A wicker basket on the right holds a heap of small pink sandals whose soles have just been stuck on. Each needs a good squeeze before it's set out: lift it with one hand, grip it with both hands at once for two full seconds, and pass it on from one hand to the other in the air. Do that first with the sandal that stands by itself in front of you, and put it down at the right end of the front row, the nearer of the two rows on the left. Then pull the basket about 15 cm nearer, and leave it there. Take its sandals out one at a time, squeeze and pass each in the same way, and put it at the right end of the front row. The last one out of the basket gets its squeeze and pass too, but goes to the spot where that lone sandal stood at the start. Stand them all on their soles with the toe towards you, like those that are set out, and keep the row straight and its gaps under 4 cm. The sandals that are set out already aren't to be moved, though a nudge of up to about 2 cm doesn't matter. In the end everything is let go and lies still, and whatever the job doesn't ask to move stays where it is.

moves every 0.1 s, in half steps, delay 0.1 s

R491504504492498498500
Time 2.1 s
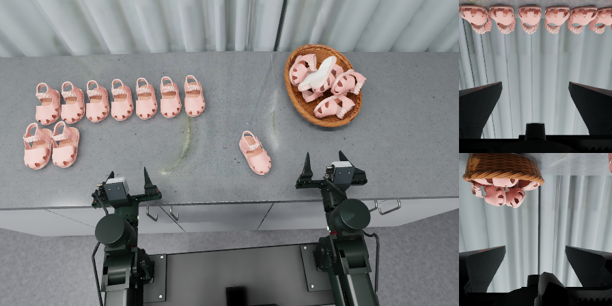C566 R562663322496504600400499496084 L433672314486512598401499486084

R483506510485496496500
R475506516477494492500
R470506519471494491500
R465506522468494490500
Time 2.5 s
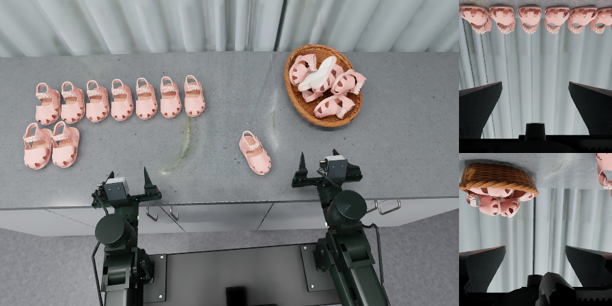C566 R558665324493517598400501492084 L433672314486512598401499486084

R465510522466494489500
R465514522466494489500
R463516521464492489500
R461516521464492489500
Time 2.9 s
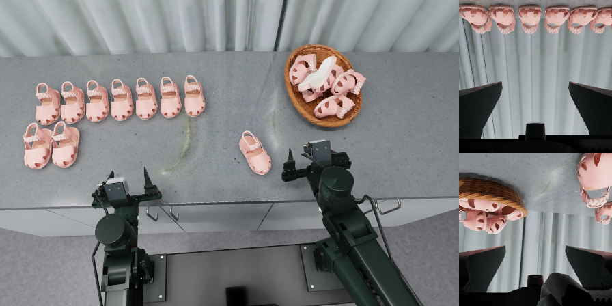C566 R551667328489539591401507485084 L433672314486512598401499486084

R461516521462492488500
R463518521462494488500
R464518520462492488500
R462520519461492490500
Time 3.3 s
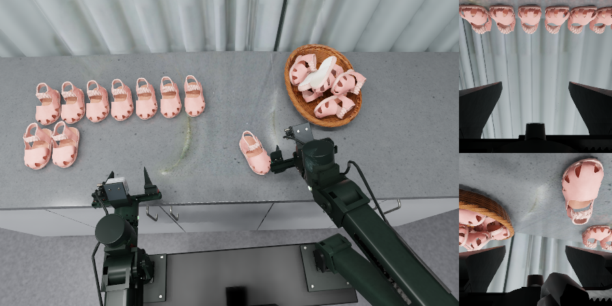C566 R543669333488561578403510477084 L433672314486512598401499486084

R460520519461492490500
R459522516459490489500
R459522514459490489500
R461522515459490489500
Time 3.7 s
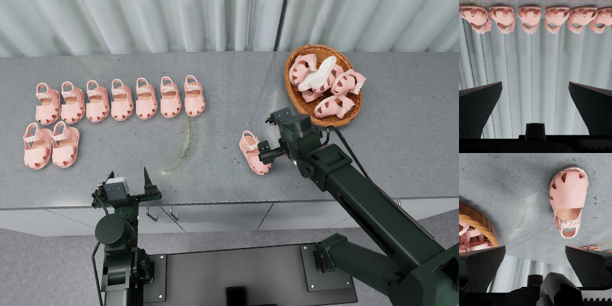C566 R536672337489579560405511469084 L433672314486512598401499486084

R462524513459490489500
R462522513462490488500
R462524511460490488500
R466526510460490488500
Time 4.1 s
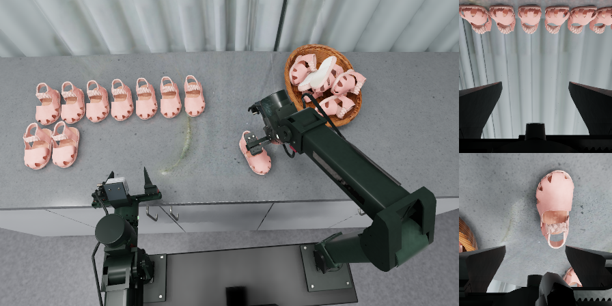C566 R528676342492592539408509461084 L433672314486512598401499486084

R469526508460490488500
R482520499473494493500
R485518496477494494500
R483516502477494494500
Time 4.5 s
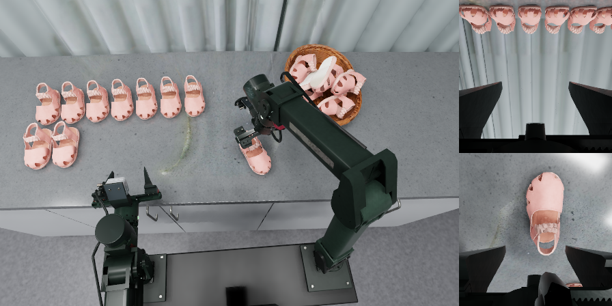C566 R523679344496598520411506455084 L433672314486512598401499486084

R485520502479494493500
R489520495481496493500
R490516497483496495500
R490516499483496495500
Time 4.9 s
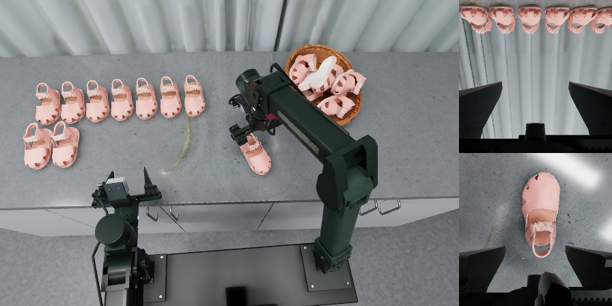C566 R520681345499600509412504452084 L433672314486512598401499486084

R495516497486496496500
R497518495488498497500
R497518495488498497500
R497518497490498497500
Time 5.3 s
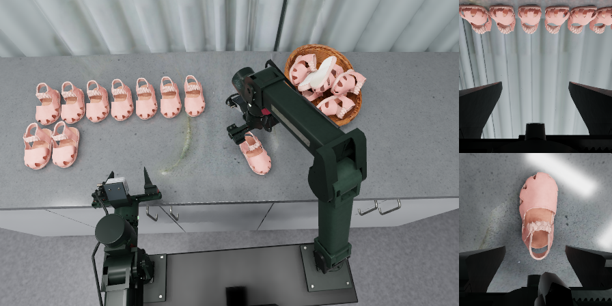C566 R519683346501600503413502450084 L433672314486512598401499486084

R499512496492498498500
R499508496
R499506496
R500508494
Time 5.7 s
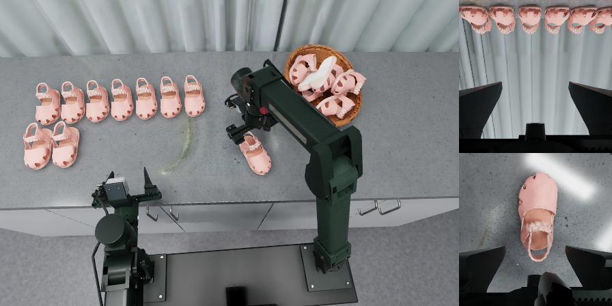C566 R519684346501600501414502450084 L433672314486512598401499486084

R499508496
R499508496
R499506496
hold
hold
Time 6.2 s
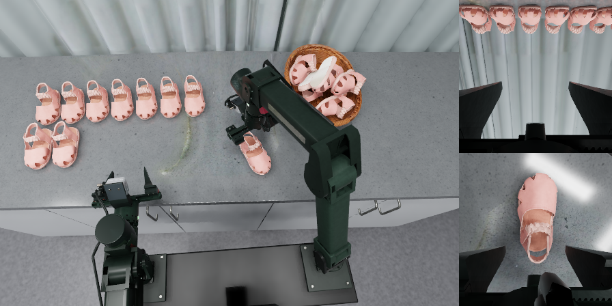C566 R519685346501600500414501450084 L433672314486512598401499486084

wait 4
R500518500
R498534499
R498544499
R498540501
R498534501
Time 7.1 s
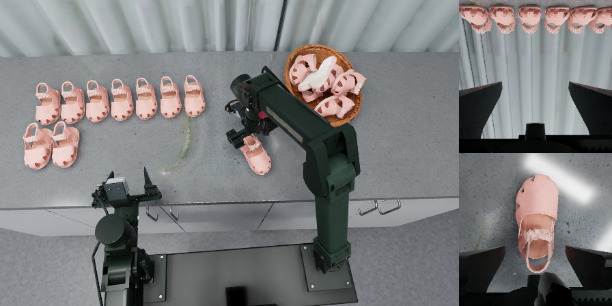C566 R519691345502600499414501450084 L433672314486512598401499486084

R498528501
R498522499
R498520499
R500518500
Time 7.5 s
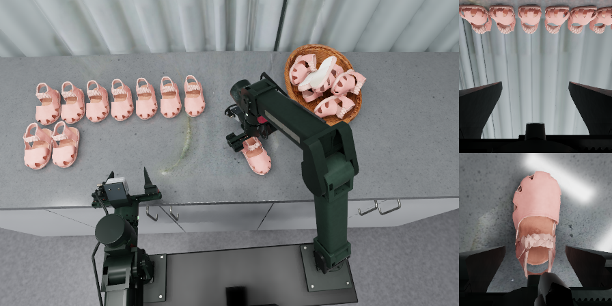C566 R519695345502600499414501449084 L433672314486512598401499486084

R500512500
R500512500500502500494
R500516500500502500494
R500514500500502500488
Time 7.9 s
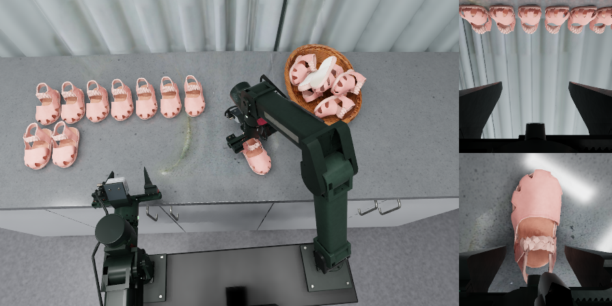C566 R518698345502600499414501449080 L433672314486512598401499486084

R500508500500500500488
R500504500500500500488
R501504498500500500488
R501502498500500500488
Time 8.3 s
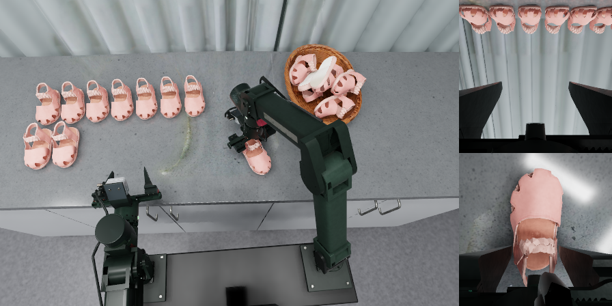C566 R518699345502600499414501450063 L433672314486512598401499486084

R501502498500500500488
R501502498500500500488
R501502498500500500488
R501500498500500500494
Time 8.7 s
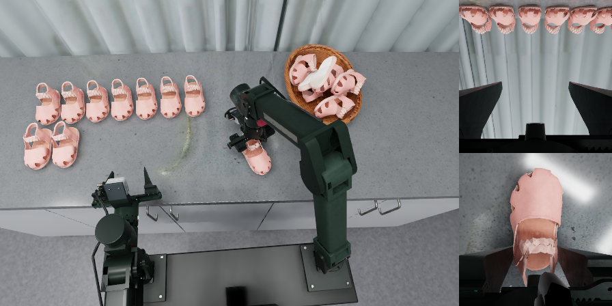C566 R518699345502600499414501450058 L433672314486512598401499486084

R500500500500500500494
R500500500500500500494
R501500498500500500504
hold
hold
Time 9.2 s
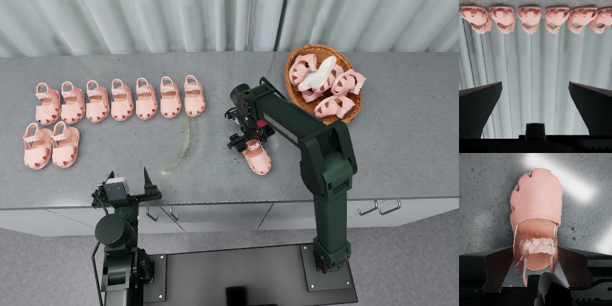C566 R518699345501600500414501450058 L433672314486512598401499486084

R500474500 L513498505501506502500
R500448500 L526498511501512504500
R492424506505514503500 L539496518502518509500
R483418508511528507500 L544492522504520509500
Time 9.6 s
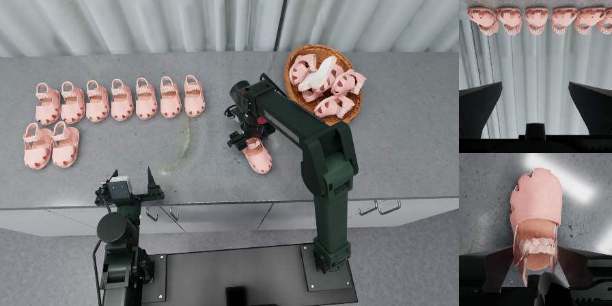C566 R518694345501600500413501450058 L437672315492513599400497492084

R486442505509524506500 L531490514506514508500
R484456506511528507500 L529488514508514508500
R479458511512536509500 L535492517506516508500
R473450518515542512500 L543492519506520510500
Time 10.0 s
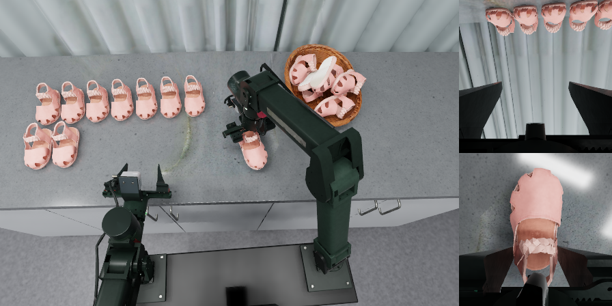C566 R515684345498600505406500465058 L443672318501513599400492502084

R468450521519544513500 L544488520508520508500
R468458519520544511500 L544488520508520508500
R470460521520544511500 L544488520508522508500
R471460524520544511500 L547486518508522510500
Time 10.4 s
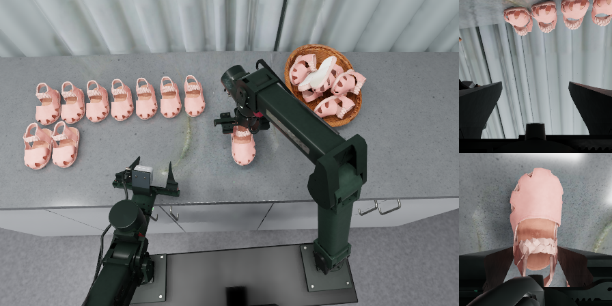C566 R509677347494599514401495490058 L451672322513512598402487514084

R473460526520546511500 L549482519508522510500
R473462526520546511500 L550478523508524508500
R473462526520546511500 L553470528510524509500
R473464524522546510500 L556466529512526509500
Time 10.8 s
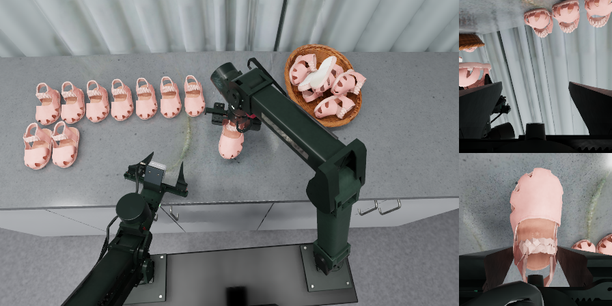C566 R503672350492596525402488515058 L459674324526514596406481528084

R475466525520544509500 L555468529510526509500
R484476521515530506500 L538472520509518504500
R489480520513526505500 L535474517509516504500
R491482520513526505500 L534478519507514504500
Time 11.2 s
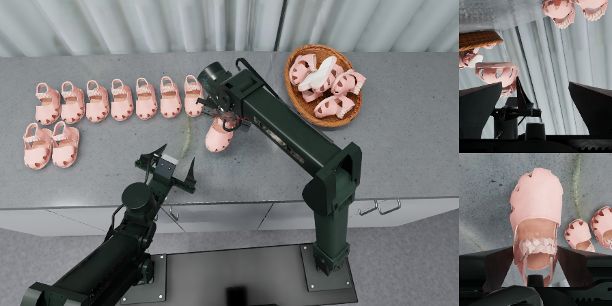C566 R498667352494594535408481534058 L467672328538514592412476540084

R489480520513526505500 L534478519507514504500
R488480515514522504500 L528478518507512504500
R494484515512520503500 L525478515507512504500
R496486515510518503500 L521480514506510502500
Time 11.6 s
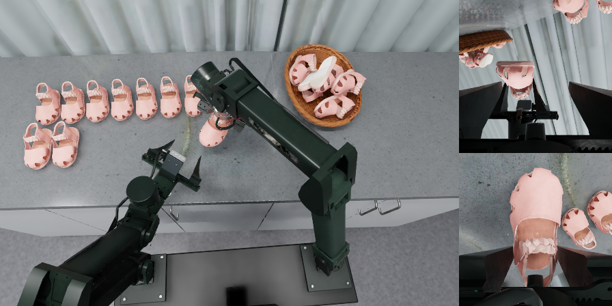C566 R495665353496592540414476545058 L472672330544514589416472546084

R496486515510516503500 L521480514506510502500
R501488513508510500500 L515480512506506502500
R501488511508510500500 L516480510506506502500
R497486512508512500500 L517484513504508501500
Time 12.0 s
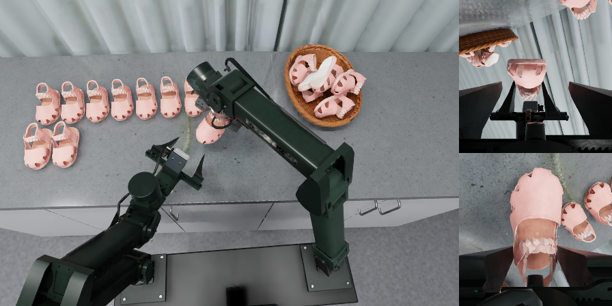C566 R494664354497591542418473551058 L474671331547514587418471550084

R497488512508510500500 L515486512504506501500
R502492509507506498500 L510486509
R506492510507504498500 L506484508
R506492510505504497500 L504482507
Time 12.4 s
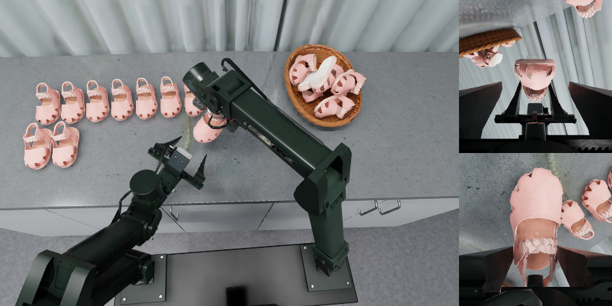C566 R493664354497590544420472553058 L476671331549515586420470552084

R506494510505504497500 L504482507
R506494510 L504484507
R504494507 L503490505
R501496504 L503494505
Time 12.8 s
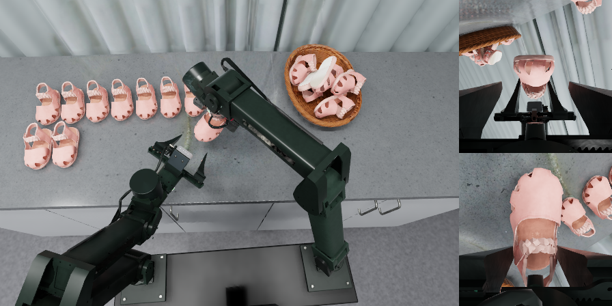C566 R493663355499589545420472553058 L476670332550514586420469551084

L501496502
hold
hold
hold
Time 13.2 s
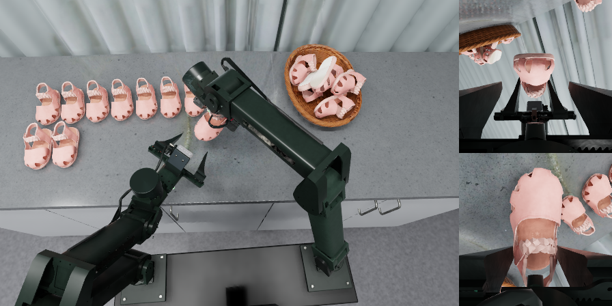C566 R494663355499589545420472554058 L476669332550513586420469551084

hold
L514504516499498498500
L527508530497494495500
L527506540499494496500
L519502540501494496500
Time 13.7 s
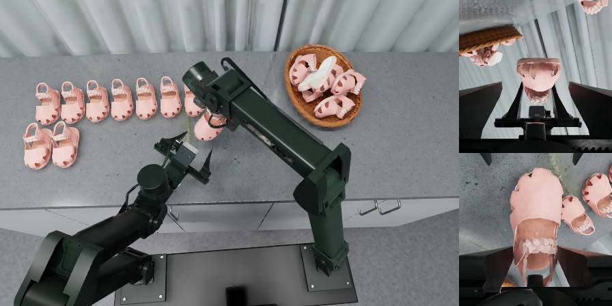C566 R494663355499589546420472554058 L480671336549514586420470551084

L516500535
L512500526
L509502521
L508502517
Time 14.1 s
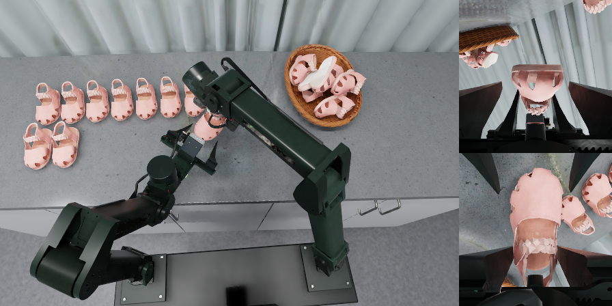C566 R494663355499589546420472554058 L483671342548513587418470550084

L507504514
L506502510
L506502510499500498494
L505502512498500499494
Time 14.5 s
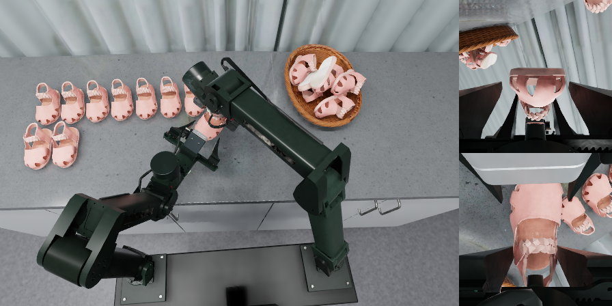C566 R494663355499589546420472554058 L485671345548513587418471550083

L505504512
L502506507498500499488
L501508502498500499494
L500504500498500499488
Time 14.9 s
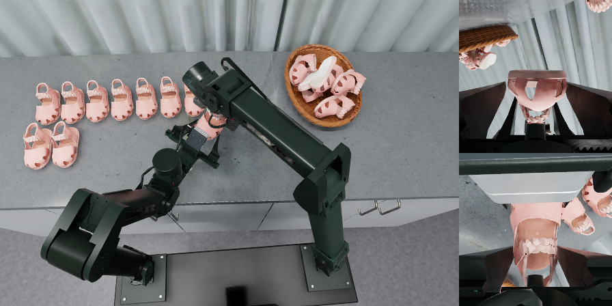C566 R494663355499589546420472554058 L486671347548513587418471550072

L500502500498500499488
L500502500498500499488
L500502500498500499488
L498502499498500499488
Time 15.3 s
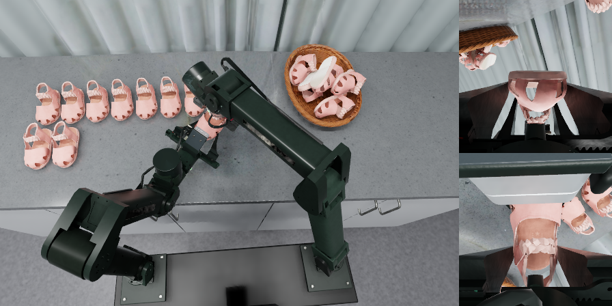C566 R494663355499589546421472554058 L486672347548513587418471550065

L498502499498500499488
L500502500499500498494
L500502500501500498494
L500502500501500498494
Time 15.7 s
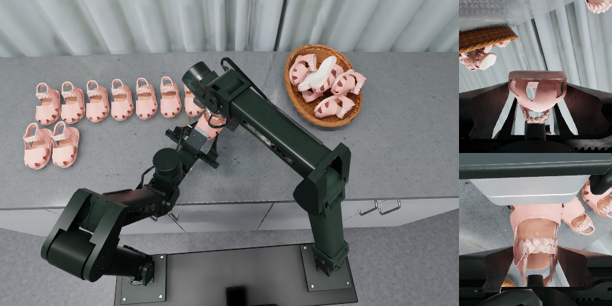C566 R494663355500589546421472554058 L486672347548513587418471550064

L498500499500500500504
hold
hold
hold
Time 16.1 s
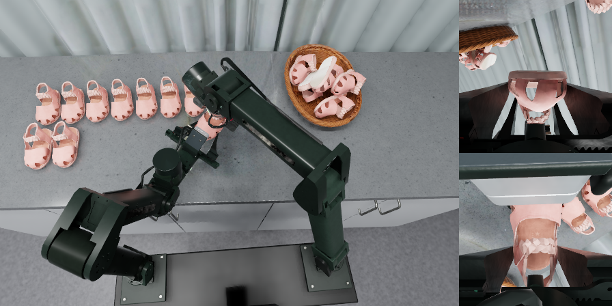C566 R494663355500589546421472554058 L486672347548513587418471550064

hold
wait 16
R500500500500500500526
R500500500500500500526
R502500501500500500517
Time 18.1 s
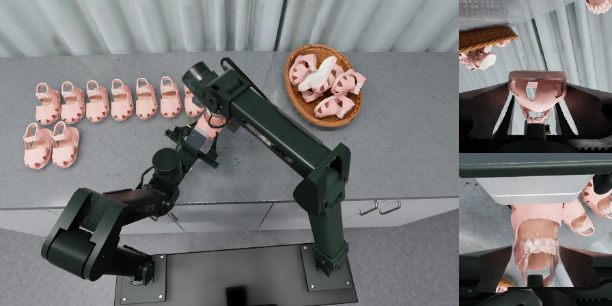C566 R493663355499589545420472553073 L485672347548513587418471550064

R501498502
hold
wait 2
R501478488 L500516508500498500500
R502456478 L498530516
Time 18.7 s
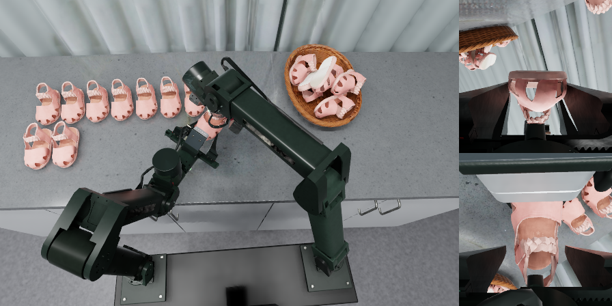C566 R494662355499589545420472553083 L485672347548514587418471550064

R527456474499508504500 L475536516495492497500
R551470478498516508500 L450528516493486494500
R569492487496520509500 L436522508491484494500
R571506496494520509500 L434520501491486496500
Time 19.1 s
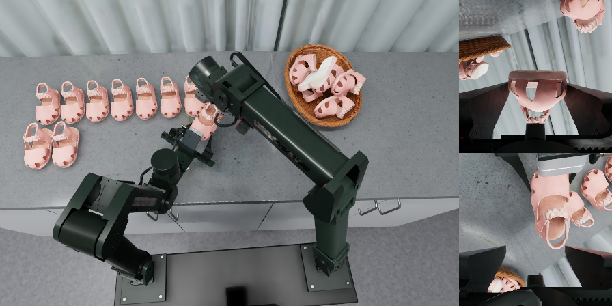C566 R500655351499589545424470558083 L479679350542516589415474545064

R568512499496518509500 L433514497491486496500
R566512501497516510500 L433514495489488495500
R565512503497516510494 L432512493489488495500
R565514504498516508494 L432512491487488495500
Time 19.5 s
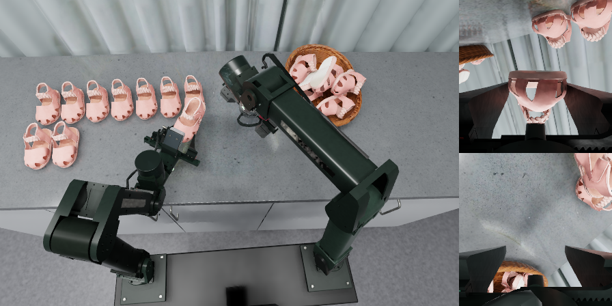C566 R514657351500591542433468567082 L465681350533520592410478537064

R567516505498514508488 L434512491487488495500
R567516505498514508488 L435512489489488495500
R566516507498514508488 L433512489489490495500
R564518506498512508488 L433510489489490495500
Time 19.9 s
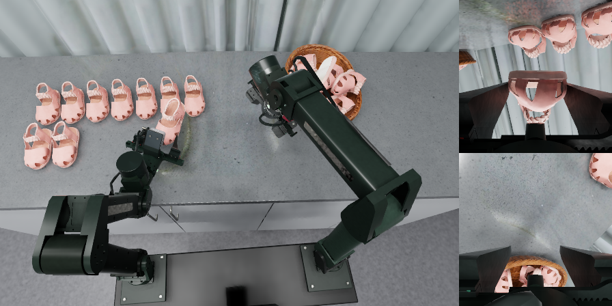C566 R528660351500591540442467575066 L451682348525525594406483529064

R565518504498512508488 L435508489489490495500
R564518506498512508488 L437508490489490495500
R564518506498512508488 L435506489489490495500
R564520506498512508490 L432502491491490496500
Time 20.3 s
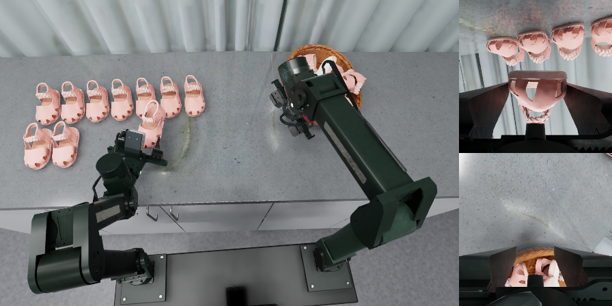C566 R541663352500592538451466581049 L438683346517530594403488521064

R564518506498512508495 L434504491491490496500
R564520506498512508500 L434504491491490496500
R564520506498512508500 L434504491491490496500
R564520506498510508500 L434504491491490496500
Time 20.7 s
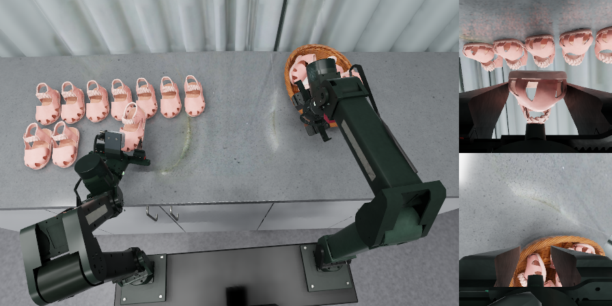C566 R555667353499593536461466586042 L424684344509535593401492513064

R564522508500512508500 L436508492491490496500
R564526508498512508500 L436510492489490495500
R564526508498512508500 L434512491489490495500
R564526508498512506500 L434512491491488496500
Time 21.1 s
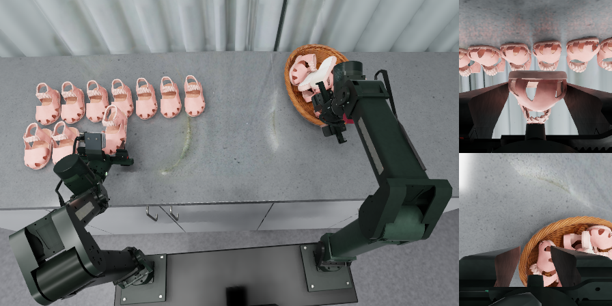C566 R568671354498594535471466589042 L410685342502541591400495504064

R562528508498512506500 L436516492491488496500
R560528509498512508500 L440518493491490496500
R537518508498506506500 L462512496493494496500
R529516508499506504500 L472514497495496497500
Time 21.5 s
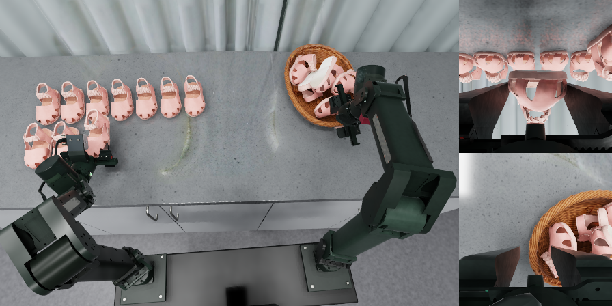C566 R580676355497594533480467592042 L398688341494546589400498495064

R528514511501506504500 L472516497495496497500
R532518510501508504500 L468518496494494498500
R527516509501506504500 L478518498
R518512511501504502500 L484518500498496499500
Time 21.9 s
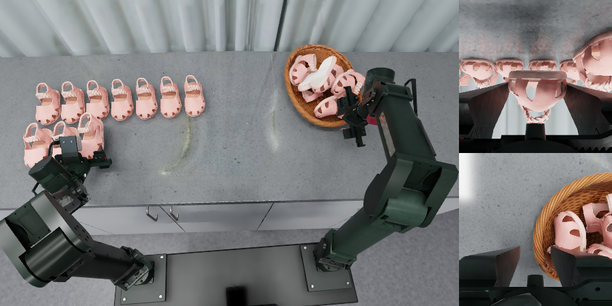C566 R586680356496595532486468594042 L393691340492549587400499491064

R514510510499504502500 L487514501
R510510509 L489510503500498500500
R509508506501502502500 L491508502
R506510508 L493508502
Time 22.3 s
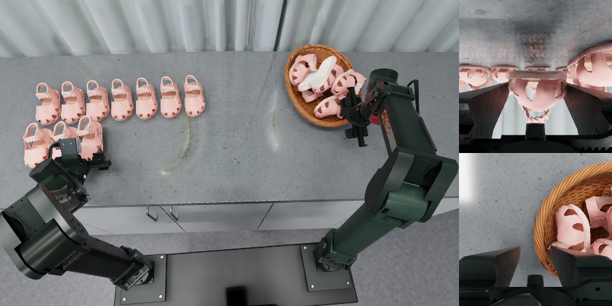C566 R588682357496595532488468594042 L391695339491551586401500489064

R504512507501504502500 L495508503500498500500
R502514507 L497510503
R501510502 L498506501
R499506502
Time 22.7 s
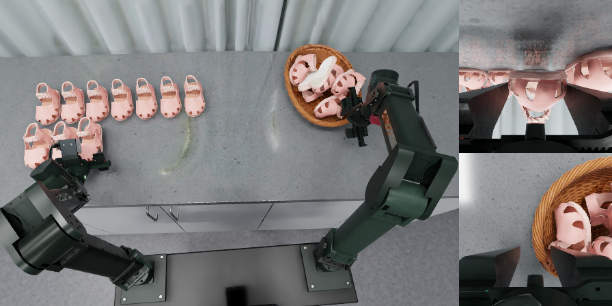C566 R589683358495595532489467594042 L390696339489551585401499488064

R498504499
R498504499
hold
hold
hold
